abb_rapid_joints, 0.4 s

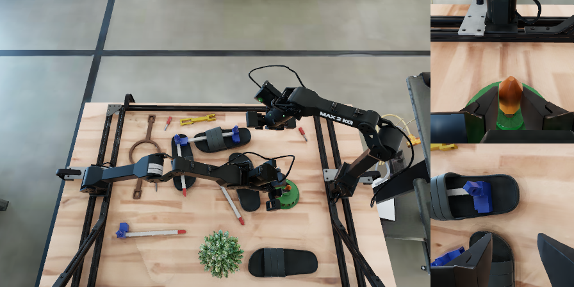R joints -31 93 77 -56 0 52, 191 -155 169, 17 28 -95, 12 -96 -26, 36. L joints -1 154 125 -2 -1 -1, -11 -247 74, 0 -86 -50, -100 0 1, 18. Camera -294 14 1054, 43 0 -90, 1 -100 0
T_ROB_R: MoveAbsJ [-31.1,92.5,76.8,-55.9,0.5,52.3], vmax, fine, tool0;
T_ROB_R: g_MoveTo 36.3;
T_ROB_L: MoveAbsJ [-0.9,154.0,124.7,-2.0,-0.9,-1.1], vmax, fine, tool0;
T_ROB_L: g_MoveTo 17.5;

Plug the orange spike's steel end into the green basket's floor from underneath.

T_ROB_R: g_MoveTo 37.4;
T_ROB_L: MoveAbsJ [-0.9,155.6,124.2,-0.2,-1.0,-1.2], vmax, fine, tool0;
T_ROB_L: g_MoveTo 0.0;
